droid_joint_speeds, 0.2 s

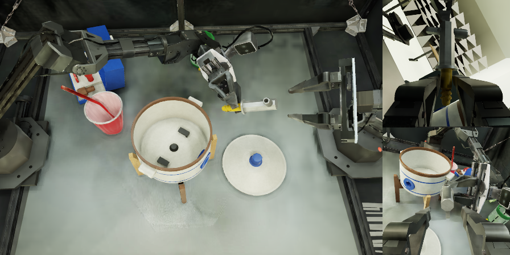R joints 52 -56 57 -63 67 -116, -19 -222 270, 20 88 -43, 96 -9 26, 43. L joints 22 51 -33 -96 94 46, 8 -117 216, -92 -37 13, -6 46 89, 16. Camera -317 -14 778, 44 -1 -90, -3 -100 0

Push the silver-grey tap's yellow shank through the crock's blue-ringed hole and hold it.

[-0.50, 0.06, 0.01, 0.13, -0.50, -0.30, 0.23, 0.00, 0.00, 0.00, 0.00, 0.00, 0.00, 1.00]
